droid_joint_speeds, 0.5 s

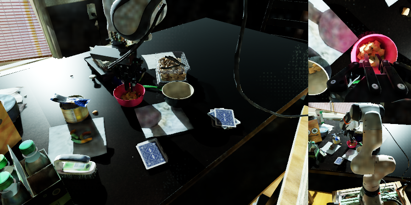R joints -8 39 14 -101 -13 137 93, 654 50 69, -2 2 -100, 98 17 -2, 21. Camera 204 509 480, 48 -64 -61, -81 -58 -3

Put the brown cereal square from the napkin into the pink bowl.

[0.04, 0.06, -0.05, 0.01, 0.02, 0.05, -0.02, 1.00]
